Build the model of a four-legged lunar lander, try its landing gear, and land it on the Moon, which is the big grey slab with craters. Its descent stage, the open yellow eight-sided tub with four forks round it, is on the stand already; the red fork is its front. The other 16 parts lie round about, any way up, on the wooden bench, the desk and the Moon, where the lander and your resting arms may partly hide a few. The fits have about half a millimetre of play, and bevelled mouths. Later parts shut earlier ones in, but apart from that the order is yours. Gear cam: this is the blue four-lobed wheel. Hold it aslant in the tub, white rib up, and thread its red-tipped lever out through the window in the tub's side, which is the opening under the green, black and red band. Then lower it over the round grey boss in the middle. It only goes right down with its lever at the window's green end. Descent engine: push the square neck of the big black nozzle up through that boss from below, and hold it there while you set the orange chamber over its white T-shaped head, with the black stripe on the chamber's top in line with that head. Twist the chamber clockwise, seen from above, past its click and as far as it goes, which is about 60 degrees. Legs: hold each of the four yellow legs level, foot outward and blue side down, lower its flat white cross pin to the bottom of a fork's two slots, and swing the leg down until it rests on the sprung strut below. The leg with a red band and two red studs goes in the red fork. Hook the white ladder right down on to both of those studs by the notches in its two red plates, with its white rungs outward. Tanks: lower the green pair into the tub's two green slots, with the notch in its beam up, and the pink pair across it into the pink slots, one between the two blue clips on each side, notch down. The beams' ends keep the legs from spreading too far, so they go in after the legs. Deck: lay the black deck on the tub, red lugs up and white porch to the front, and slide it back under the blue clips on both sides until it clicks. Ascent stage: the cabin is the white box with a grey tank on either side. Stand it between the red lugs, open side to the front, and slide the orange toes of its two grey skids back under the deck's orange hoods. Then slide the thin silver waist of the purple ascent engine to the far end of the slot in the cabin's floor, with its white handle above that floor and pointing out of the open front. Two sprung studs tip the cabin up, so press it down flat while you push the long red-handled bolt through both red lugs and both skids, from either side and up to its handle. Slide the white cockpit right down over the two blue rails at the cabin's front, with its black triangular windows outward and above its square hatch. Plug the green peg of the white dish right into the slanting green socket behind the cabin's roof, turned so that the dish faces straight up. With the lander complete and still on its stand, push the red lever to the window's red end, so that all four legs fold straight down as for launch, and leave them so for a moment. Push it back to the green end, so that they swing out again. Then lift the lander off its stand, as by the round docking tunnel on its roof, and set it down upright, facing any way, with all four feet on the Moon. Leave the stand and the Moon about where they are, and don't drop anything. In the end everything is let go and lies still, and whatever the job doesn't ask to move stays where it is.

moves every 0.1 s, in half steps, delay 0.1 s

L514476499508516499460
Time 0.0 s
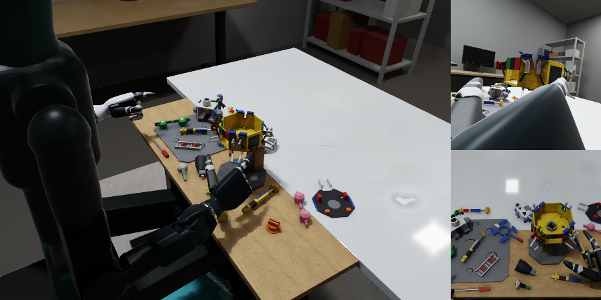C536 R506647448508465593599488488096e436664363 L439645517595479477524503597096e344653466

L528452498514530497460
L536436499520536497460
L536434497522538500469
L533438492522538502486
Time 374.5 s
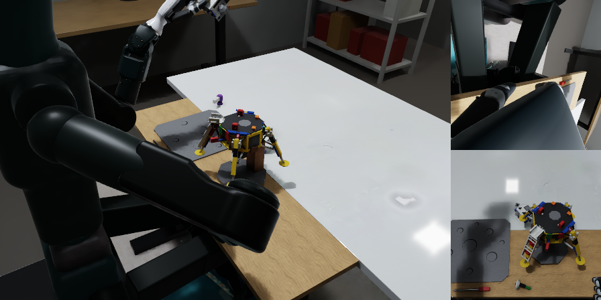C536 R474664424457571555453430553027e508597343 L488563529592465481493439579028e419643497

L491424399533524490490e530468522
L491440409527522492490
L490454419525520494490
L489464425523518494490
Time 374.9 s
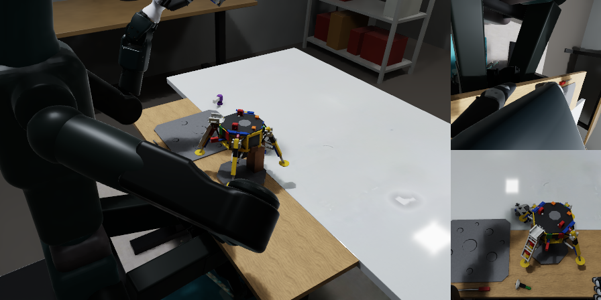C536 R474664424457571555453430553027e508597343 L487551511585466460501424565028e423638501

L491476453514510495490
L492482451514512497490
L489484435518518497490
L486480423522520498490
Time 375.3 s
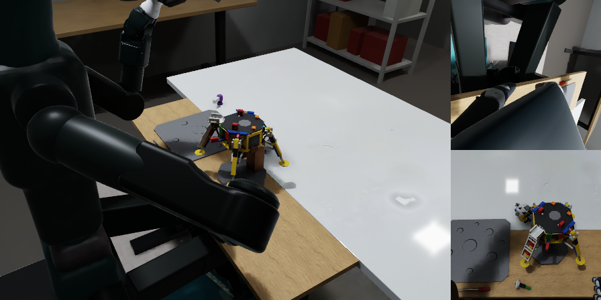C536 R474664424457571555453430553027e508597343 L486547501581469449505418557028e425636503

L484486423522520498490
L482490422522522498490
L483496429520520499490
L483502431518520501490
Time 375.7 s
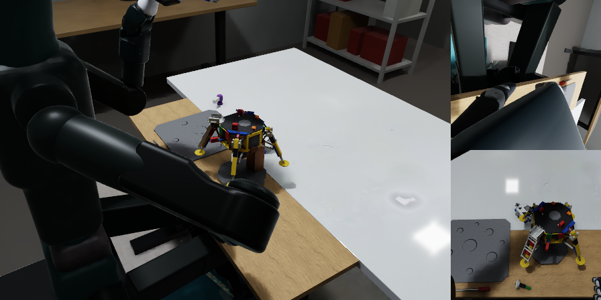C536 R474664424457571555453430553028e508597343 L483545486572477435511411544028e427633505

L479506426518524503490
L479508432518522503490
L479514436518522503490
L477520434516524507490
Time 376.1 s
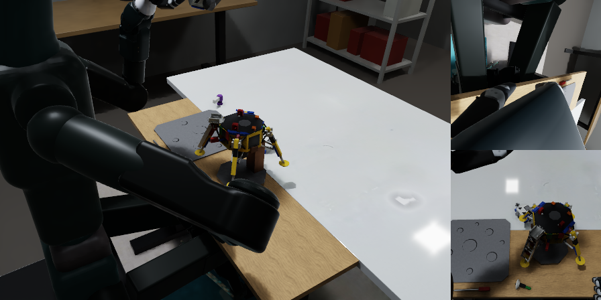C536 R474664424457571555453430553028e508597343 L480547473562487423519407531028e428630507

L480520442514522507490
L476526444511522509490
L474536444511526515490
L479530456509520513490
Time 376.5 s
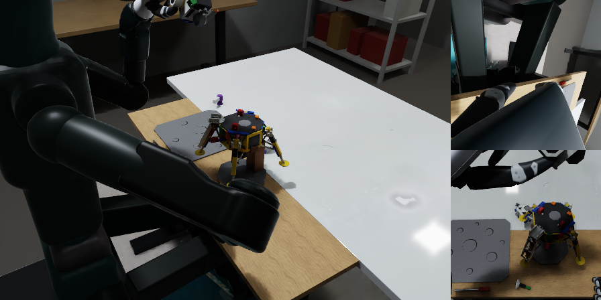C536 R474664424457571555453430553028e508597343 L475553459546500411531406517028e428630508

L483536465507518517490
L477546462504524524490
L480554468502524532490
L488552479497520534490
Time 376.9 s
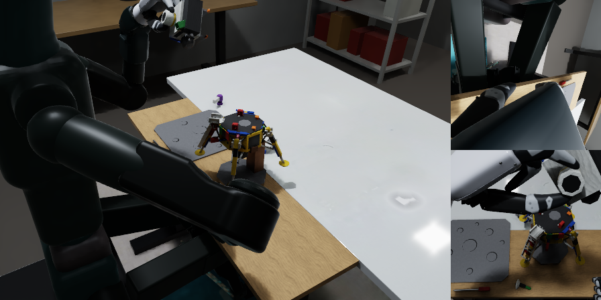C536 R474664424457571555453430553028e508597343 L472559453534507406545411509028e427630508

L495550492493514536490
L502548500489510537490
L511548513487504537490
L519546519485500537490
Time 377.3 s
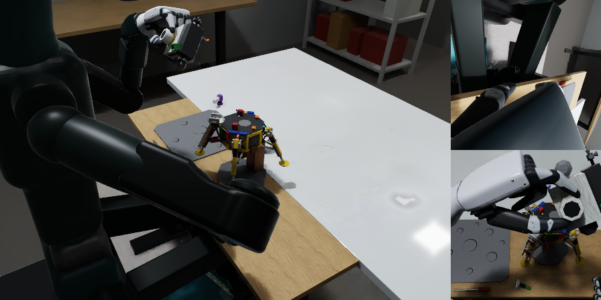C536 R474664424457571555453430553028e508597343 L471569451523509403566425508028e423633508

L528546526483494539490
L532546530483492537490e465518507
L536548535483490535490e465516507
L541548539484486533490
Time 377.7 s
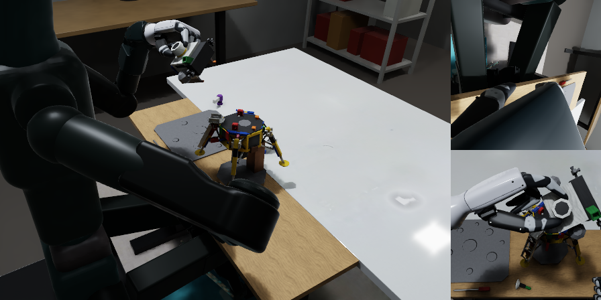C536 R474664424457571555453430553028e508597343 L477577456525505403582446518028e418637509

L528530526489490519490
L530530524491490517490
L538536531488488521490
L538536531489486519490
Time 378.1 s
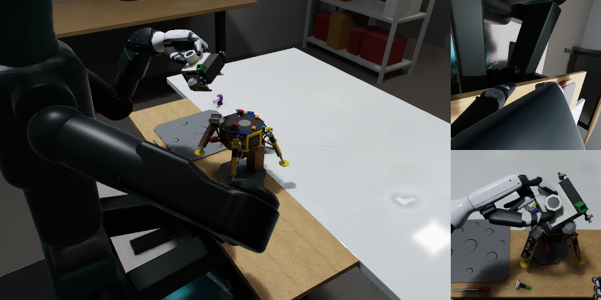C536 R474664424457571555453430553028e508597343 L483584462532501405588461529028e415639508

L532532522491488515490
L525526516493492512490
L521522514495494510490
L519516511495494508490
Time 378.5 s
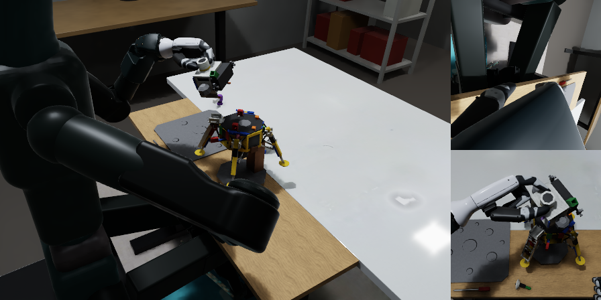C536 R474664424457571555453430553028e508597343 L489591467539501408589472537028e413641508

L516512507496496506490
L512510505496496506490
L512510505496496504490
L512508505496498504490
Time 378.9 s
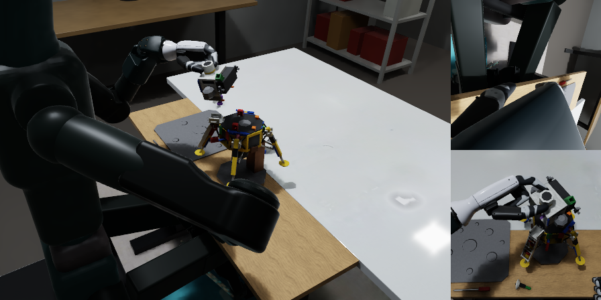C536 R474664424457571555453430553028e508597343 L492593469541500409589477540028e413641507

L512508505498498504490e498498504
L510506505498498504490
L504504502
hold
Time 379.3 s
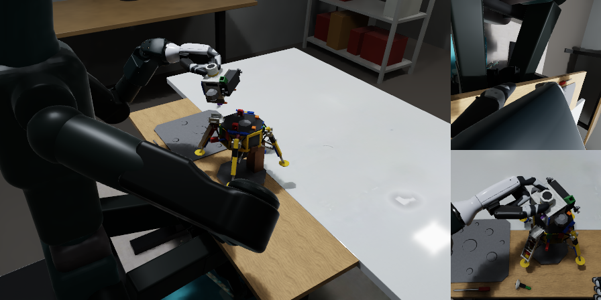C536 R474664424457571555453430553028e508597343 L494595469543500410589480542028e413641507

hold
hold
L506452498500512496490
L512406499503522490490
L516374501507522486490
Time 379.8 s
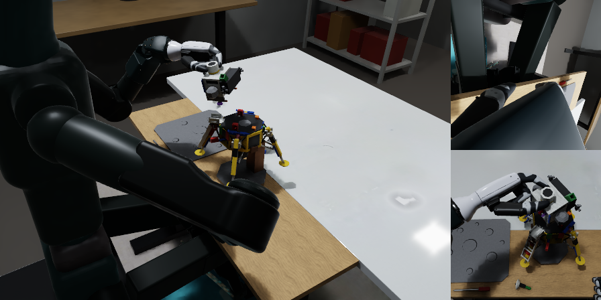C536 R474664424457571555453430553028e508597343 L495591469538499408591481538028e416638509

L514366501505522486490
L514366499503518488490
L514366501503512490490
L526376502498500496490e508362585
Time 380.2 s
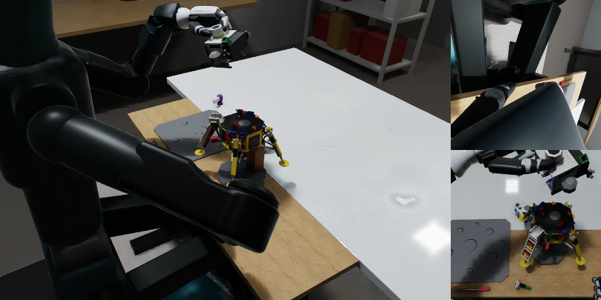C536 R474664424457571555453430553028e508597343 L498568469525498403593474524028e429620516

L543388509496488500490e487352589
L555468520504478506490
L553522516501476510490
L546548507497480512490e476476526
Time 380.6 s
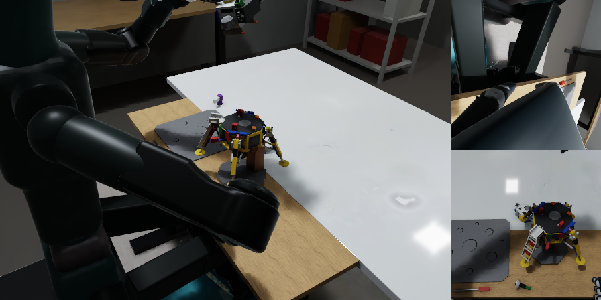C536 R474664424457571555453430553028e508597343 L507553471534492406591477535028e428600528

L534566506501484512490
L521566508501486510490
L520572503499488510490
L512554503499492508490
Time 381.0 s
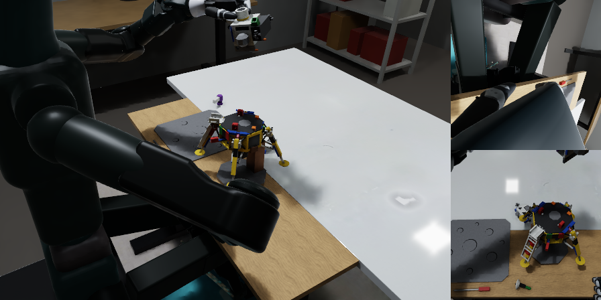C536 R474664424457571555453430553028e508597343 L513563473544495410588483544028e425600531

L506554500497492508490e479504512
L504562500497492508490e477508512
L502576500501492508490
L500556500500494506490
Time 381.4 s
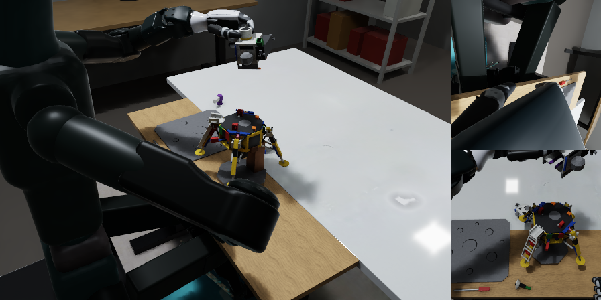C536 R474664424457571555453430553028e508597343 L515575473550496414586489550028e422602532

L496556498497494508490
L494564496497494508490e479508509
L493576491499494508490e477508510
L492556495501496508490
